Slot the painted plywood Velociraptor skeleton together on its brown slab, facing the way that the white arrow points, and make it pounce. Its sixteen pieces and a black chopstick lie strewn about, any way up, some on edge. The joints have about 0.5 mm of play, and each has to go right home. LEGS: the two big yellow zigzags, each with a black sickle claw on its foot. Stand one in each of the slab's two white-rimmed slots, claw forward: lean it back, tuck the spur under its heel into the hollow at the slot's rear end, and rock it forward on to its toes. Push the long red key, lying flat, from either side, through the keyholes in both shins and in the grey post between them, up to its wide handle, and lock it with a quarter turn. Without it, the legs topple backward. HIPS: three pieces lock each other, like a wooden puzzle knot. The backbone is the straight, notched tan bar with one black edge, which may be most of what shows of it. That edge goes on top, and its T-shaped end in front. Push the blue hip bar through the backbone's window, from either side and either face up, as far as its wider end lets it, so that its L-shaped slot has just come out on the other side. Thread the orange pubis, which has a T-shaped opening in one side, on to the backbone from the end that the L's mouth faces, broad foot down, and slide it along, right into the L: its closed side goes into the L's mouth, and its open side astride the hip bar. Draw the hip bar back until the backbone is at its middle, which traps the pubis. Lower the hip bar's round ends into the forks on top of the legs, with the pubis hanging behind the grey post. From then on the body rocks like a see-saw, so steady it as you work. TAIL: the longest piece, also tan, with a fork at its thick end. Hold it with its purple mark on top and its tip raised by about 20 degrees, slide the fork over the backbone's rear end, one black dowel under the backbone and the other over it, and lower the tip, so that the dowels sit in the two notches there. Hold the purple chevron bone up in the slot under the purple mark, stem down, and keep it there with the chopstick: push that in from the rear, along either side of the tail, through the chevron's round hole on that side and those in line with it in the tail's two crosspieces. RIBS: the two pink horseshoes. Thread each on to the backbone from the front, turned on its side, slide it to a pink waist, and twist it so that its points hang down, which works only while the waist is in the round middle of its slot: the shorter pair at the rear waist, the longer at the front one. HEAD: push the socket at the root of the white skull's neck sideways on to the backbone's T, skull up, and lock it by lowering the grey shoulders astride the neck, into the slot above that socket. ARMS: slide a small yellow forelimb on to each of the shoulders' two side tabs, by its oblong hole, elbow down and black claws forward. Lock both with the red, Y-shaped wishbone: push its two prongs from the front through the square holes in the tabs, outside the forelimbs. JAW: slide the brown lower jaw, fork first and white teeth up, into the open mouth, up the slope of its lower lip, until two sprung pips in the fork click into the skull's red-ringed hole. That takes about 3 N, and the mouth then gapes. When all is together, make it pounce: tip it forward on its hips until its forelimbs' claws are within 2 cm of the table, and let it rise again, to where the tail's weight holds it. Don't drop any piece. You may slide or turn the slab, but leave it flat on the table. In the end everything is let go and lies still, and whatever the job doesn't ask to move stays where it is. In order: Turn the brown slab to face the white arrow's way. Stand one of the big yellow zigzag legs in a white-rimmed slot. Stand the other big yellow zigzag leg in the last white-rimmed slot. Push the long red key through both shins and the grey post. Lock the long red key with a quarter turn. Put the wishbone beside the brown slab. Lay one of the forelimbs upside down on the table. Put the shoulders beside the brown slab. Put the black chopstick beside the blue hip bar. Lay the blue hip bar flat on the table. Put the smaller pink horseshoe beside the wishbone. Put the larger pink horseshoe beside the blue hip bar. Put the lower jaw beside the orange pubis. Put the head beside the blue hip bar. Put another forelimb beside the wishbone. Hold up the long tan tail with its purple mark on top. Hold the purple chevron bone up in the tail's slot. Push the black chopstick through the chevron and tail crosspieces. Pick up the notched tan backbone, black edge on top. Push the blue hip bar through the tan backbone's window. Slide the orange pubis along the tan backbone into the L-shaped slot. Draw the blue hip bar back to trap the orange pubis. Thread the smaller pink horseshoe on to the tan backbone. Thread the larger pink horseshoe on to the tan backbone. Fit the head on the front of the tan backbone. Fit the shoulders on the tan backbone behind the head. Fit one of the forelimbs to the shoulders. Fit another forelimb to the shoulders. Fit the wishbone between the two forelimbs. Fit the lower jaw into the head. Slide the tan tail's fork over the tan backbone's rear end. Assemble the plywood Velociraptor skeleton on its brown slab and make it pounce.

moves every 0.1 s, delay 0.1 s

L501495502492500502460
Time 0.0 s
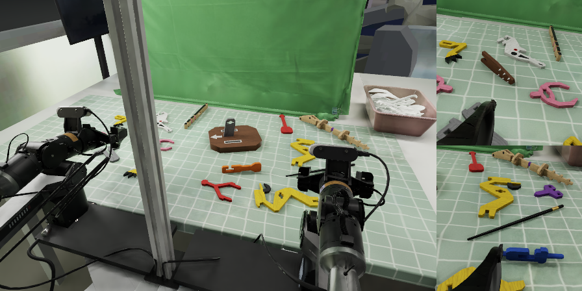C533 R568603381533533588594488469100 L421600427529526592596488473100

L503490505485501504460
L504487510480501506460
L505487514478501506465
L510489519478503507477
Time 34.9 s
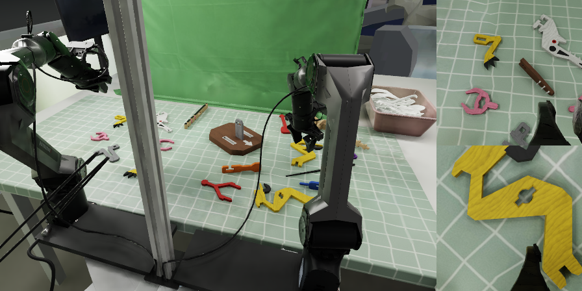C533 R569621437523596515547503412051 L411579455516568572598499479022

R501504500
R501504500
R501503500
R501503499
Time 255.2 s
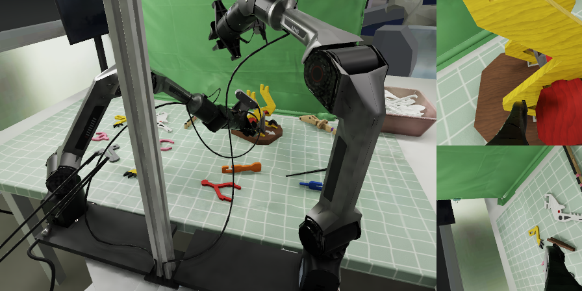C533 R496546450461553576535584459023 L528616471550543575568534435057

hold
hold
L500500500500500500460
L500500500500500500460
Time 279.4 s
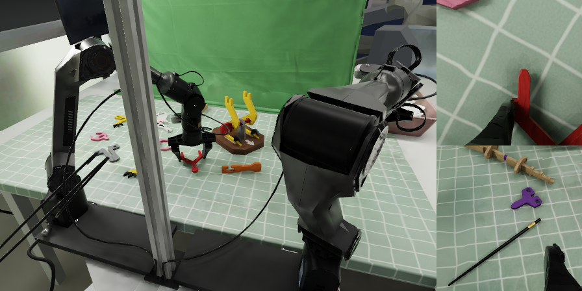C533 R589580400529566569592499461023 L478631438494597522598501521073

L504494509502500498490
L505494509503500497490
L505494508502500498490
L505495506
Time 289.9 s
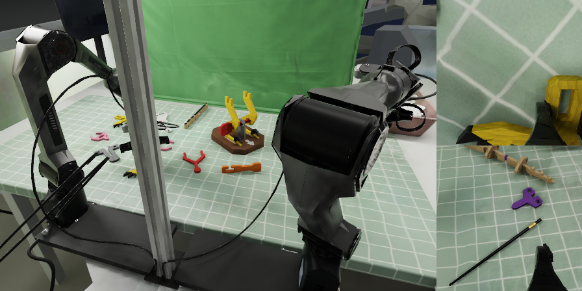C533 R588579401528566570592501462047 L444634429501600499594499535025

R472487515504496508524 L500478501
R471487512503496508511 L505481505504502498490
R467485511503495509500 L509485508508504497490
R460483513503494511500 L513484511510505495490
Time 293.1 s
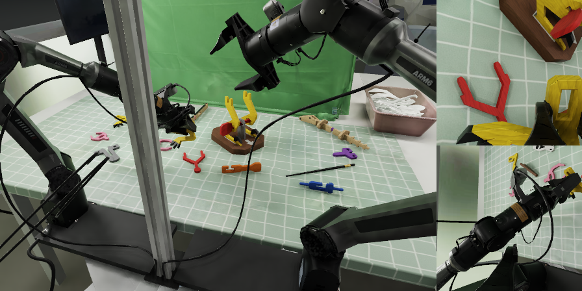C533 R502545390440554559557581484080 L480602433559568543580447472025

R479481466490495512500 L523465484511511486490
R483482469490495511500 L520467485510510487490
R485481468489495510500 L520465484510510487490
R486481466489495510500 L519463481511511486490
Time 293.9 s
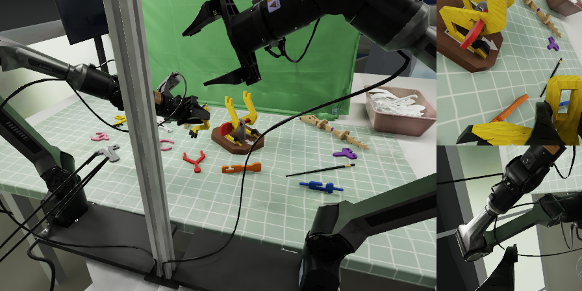C533 R489534368421548537538587469080 L492587423582543538558437449025

R499490484494498505500 L512461477509510485490
R501495494 L511459473510511484490
R501497499 L508464476509510486490
R501498501 L507462474509511486490
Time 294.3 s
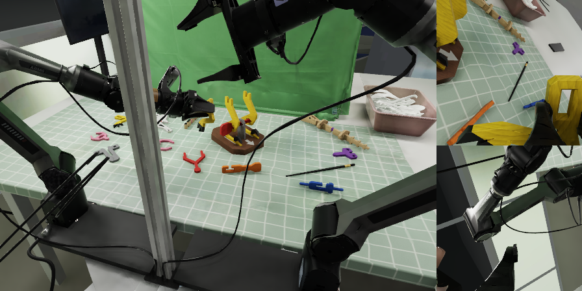C533 R488531362417546531534587464080 L495578417590529532543434438025

R502498501 L505461471508512485490
R501498501 L504464473507510486490
R501498500 L502463470507511485490
L500462467507512484490
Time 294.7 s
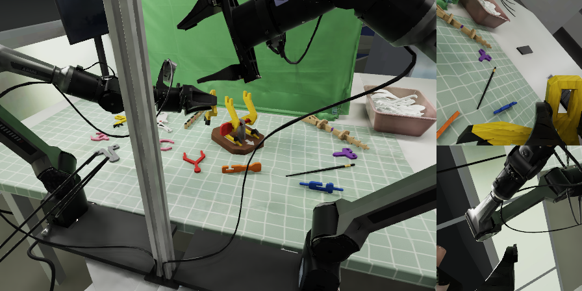C533 R488531362417546531534587464080 L497569409596515523527435429025

L499465471506510486490
L497464468506511485490
L495463466507512485490
L494466470506511486490
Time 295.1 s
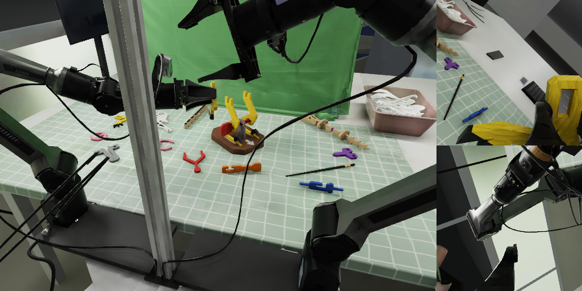C533 R488531362417546532534587464080 L497561400599501513511435424025

L492465467506512485490
L489465464506513484490
L489468467505511486490
L486467467504512485490
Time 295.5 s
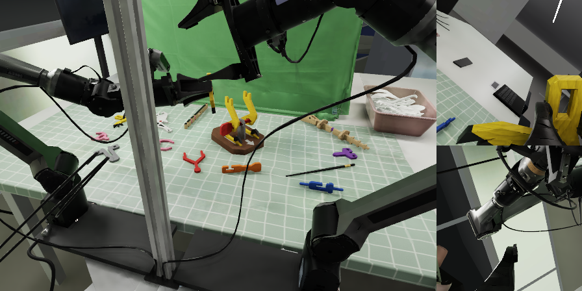C533 R488531362417546532534587464080 L496553391599487501493440421025

L483466465505513485490
L484470468504512486490
L481470466504512486490
L480472468503512486490
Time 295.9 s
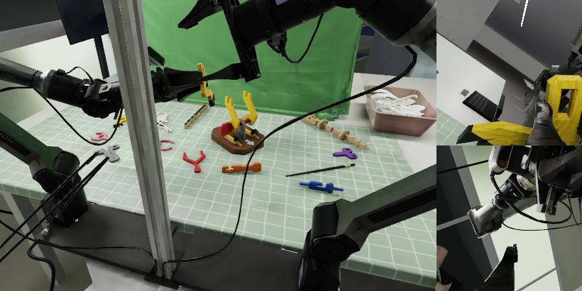C533 R488531362417546532534587464080 L492545381596475489476445420025

L479473470504511486490
L484479478503508490490
L485482481503507491490
L485483483502507492490
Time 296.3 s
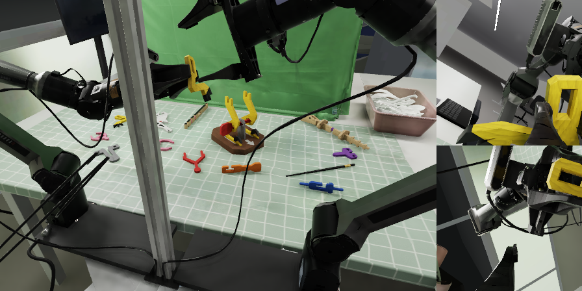C533 R488531362417546532534587464080 L488539374591465479463449422025

L485484483502507492490
L486485485502506492490
L487487487502505493490
L488487488502505494490
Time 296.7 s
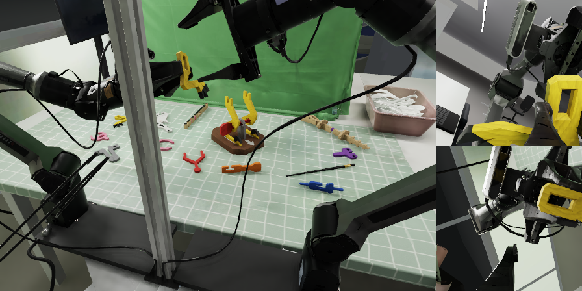C533 R488531362417546532534587464080 L485537370588460474456453424025

L488488488501505494490
L489488488501505494490
L489488489501504494490
L490489492501503495490
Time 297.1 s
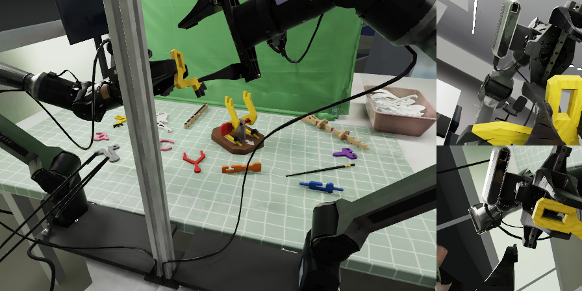C533 R488531362417546532534587464080 L483535368586458470452455425025

L492491494501502496490
L493492496501502497490
L494492496501501497490
L494492496501501497490
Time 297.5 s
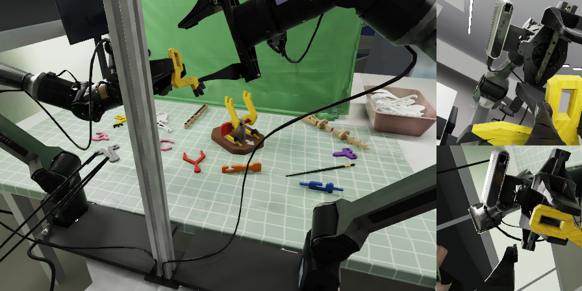C533 R488531362417546532534587464080 L482535367585457469450456425025

L494492497500501497490
L496494499
L497495499
L499497500
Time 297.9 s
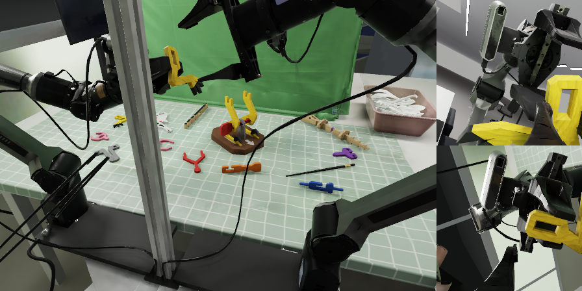C533 R488531362417546532534587464080 L481533366584456468449457426025

L499497500
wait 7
R496503501
R492505503
R489507504
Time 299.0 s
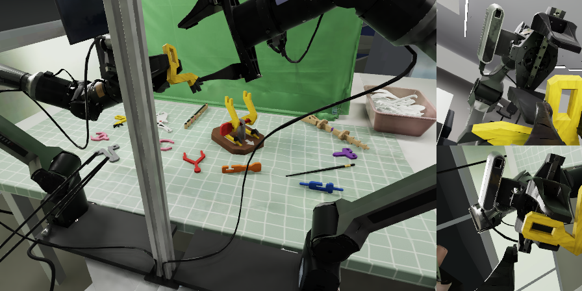C533 R488531362417546532534587464080 L481533366583455468448458426025

R486509505
R485510505
R484511505
R487510504
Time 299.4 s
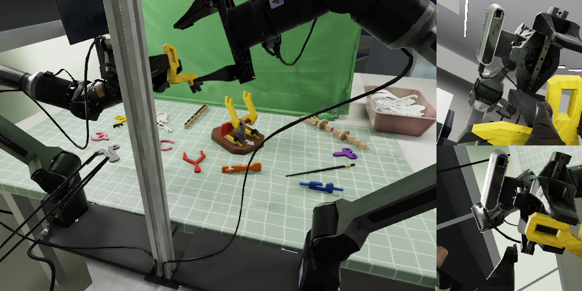C533 R486531363416544532533588465080 L481533366583455468448458426025

R488510504
R488509504
R488509505
R487510505
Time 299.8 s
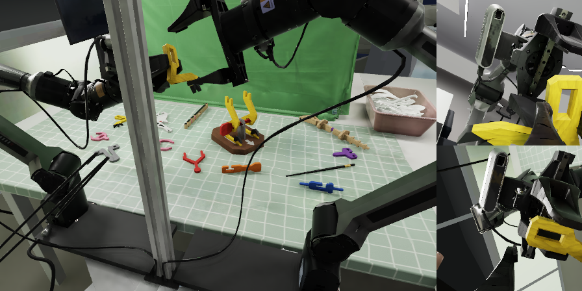C533 R483532363416544532533588465080 L481533366583455468448458426025

R487510505
R488510505
R490509504
R493507503
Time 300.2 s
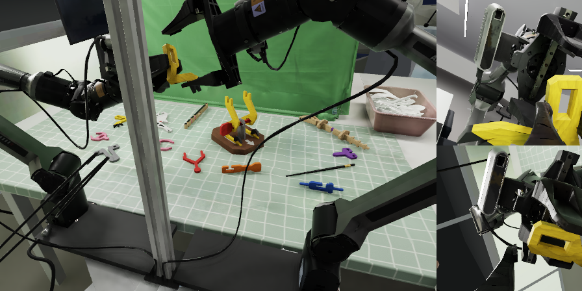C533 R481534364416544532533588466080 L481533366583455468448458426025

R494507502
R495506502
R495506502
R495506502
R496505502
R497504501
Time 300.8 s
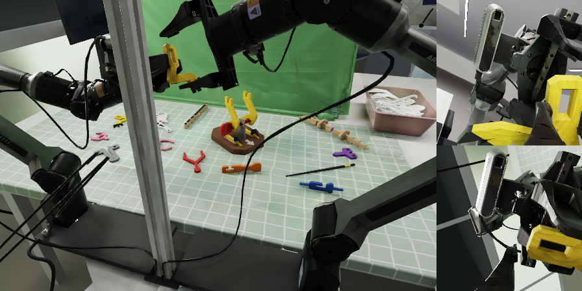C533 R480535365416544532533588465080 L481533366583455468448458426025

R498502500
hold
hold
hold
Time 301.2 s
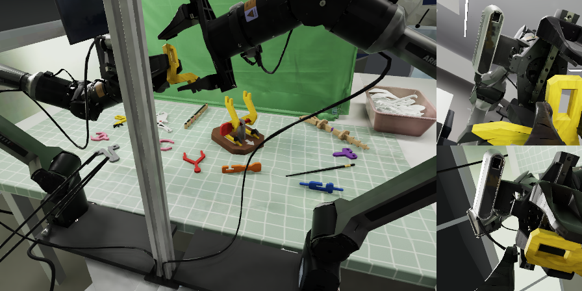C533 R479535365417545532533587465080 L481533366583455468448458426025

R500499500
R501497501499499501500
R501497501
R500497500
R500497499
R501497500
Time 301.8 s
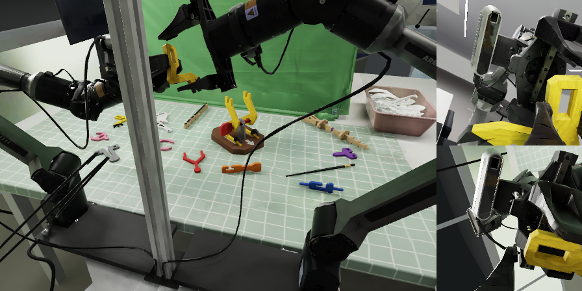C533 R479536365416545531533587463080 L481533366583455468448458426025

R501497500
R501497500
R501497500
R501497500
R500498500
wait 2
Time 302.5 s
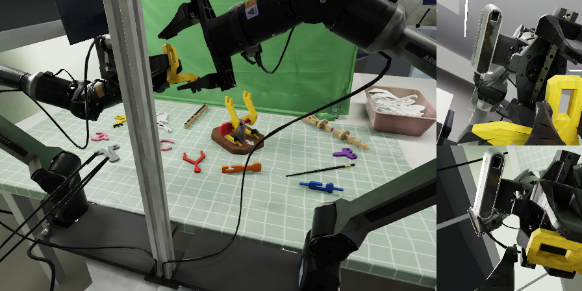C533 R479535365416545531533587464080 L481533366583455468448458426025

hold
R500500500500500500460
R500500500500500500460
R500500500500500500460
R500499500500500500460
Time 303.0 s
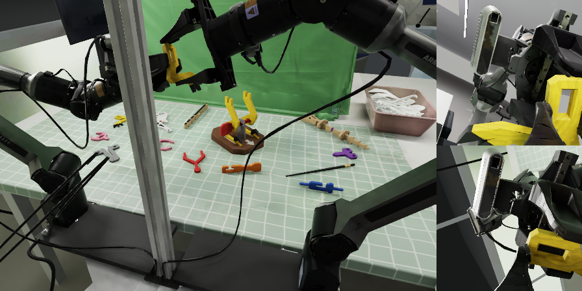C533 R479535365416545531533587464064 L481532366583454468448458426025

R500499500500500500460
R500499500500500500460
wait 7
L500501500501500500514
L500501500500500500513
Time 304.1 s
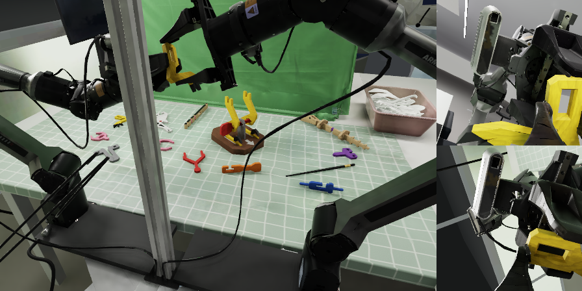C533 R479535365416545531533587464064 L481532366583454468448458426026

L500501499500500500512
hold
R500502500
R500502500
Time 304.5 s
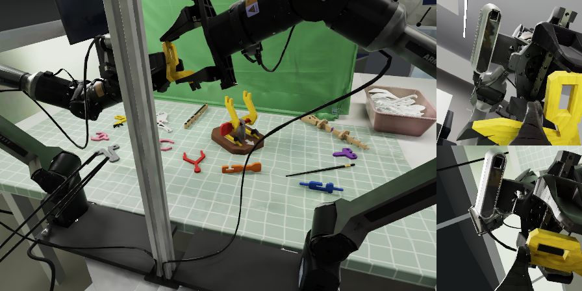C533 R480534365416544531533587464064 L481532366583454468448458426038

R500502500
R500502500 L494504503
L488507505
L485507506
L487503503
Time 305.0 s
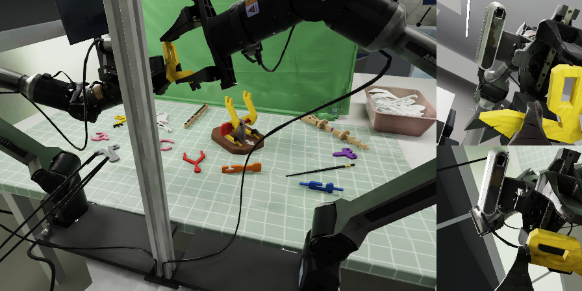C533 R480534365416544531533587464064 L479534367584455469449457426038

L489502501
L490502501
L490503501
L490503501
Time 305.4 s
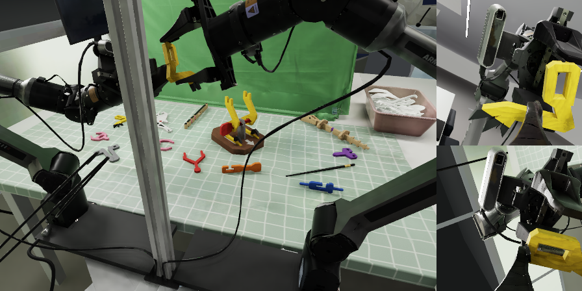C533 R479535365416545531533587464064 L476536368583455469449457426038

L490503501
L490503501
L492502500
L495500499
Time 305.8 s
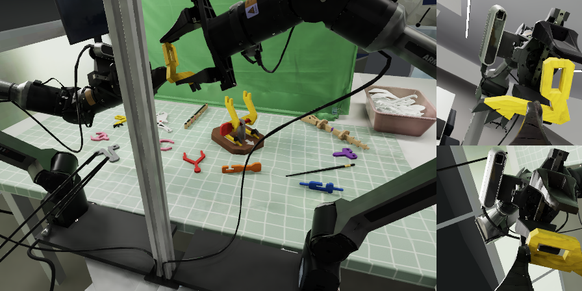C533 R479535365416545531533587464064 L473537369583454469449457426038

L497499498
L497499498
L498499498
L498499499
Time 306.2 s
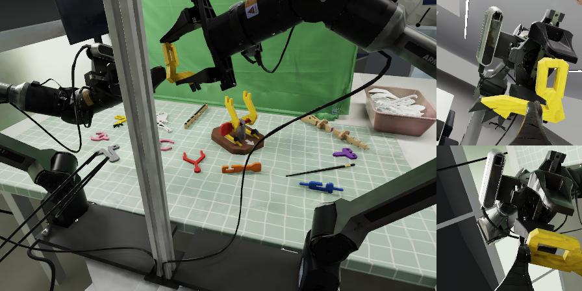C533 R479535365416545531533587464064 L472537369583454468448458426038

L498499499
hold
hold
hold
hold
